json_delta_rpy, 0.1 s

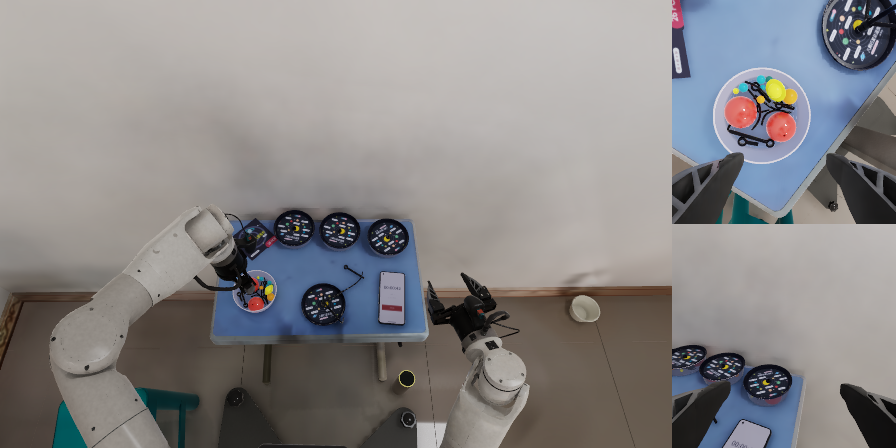R 453 -302 245, 93 27 -27, 28 -96 1, 82. L 480 196 140, -8 -20 -98, -74 -64 19, 63. Camera 59 -31 1197, 50 -1 -87, 2 -100 2

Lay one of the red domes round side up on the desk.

{"left": {"position": {"x": -1.4, "y": -1.3, "z": -4.3}, "rotation": {"roll": 0.7, "pitch": 0.2, "yaw": 1.4}, "grip": 0.76}}
